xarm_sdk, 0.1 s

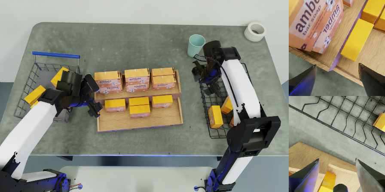R 388 -256 154, 9 3 -100, -87 -48 -10, 50. L 325 177 149, 39 -32 -86, -80 -58 -14, 61. Camera -10 1 883, 43 -2 -90, 0 -100 3
right.set_servo_cartesian([388.2, -256.2, 154.5, -174.4, -1.2, -61.4])
right.set_gripper_position(484)
left.set_servo_cartesian([324.7, 177.1, 148.9, -170.5, -29.1, -58.7])
left.set_gripper_position(587)

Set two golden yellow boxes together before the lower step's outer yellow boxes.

right.set_servo_cartesian([386.5, -269.2, 151.7, -174.3, -1.1, -57.3])
right.set_gripper_position(497)
left.set_servo_cartesian([333.5, 195.2, 150.2, -171.3, -30.5, -56.1])
left.set_gripper_position(594)
